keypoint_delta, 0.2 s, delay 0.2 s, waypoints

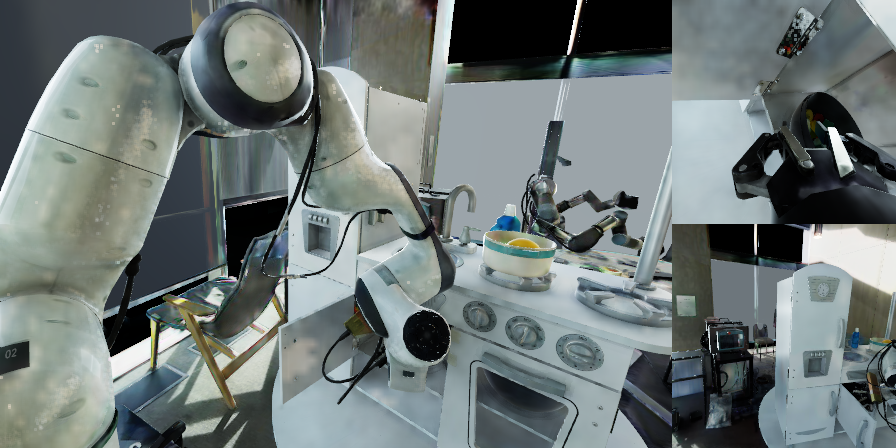R 159 458 663, 6 60 80, 77 -54 34, 55. Camera 699, 1 24 97, 100 -3 0

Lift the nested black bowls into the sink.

R499497500495502499502498502
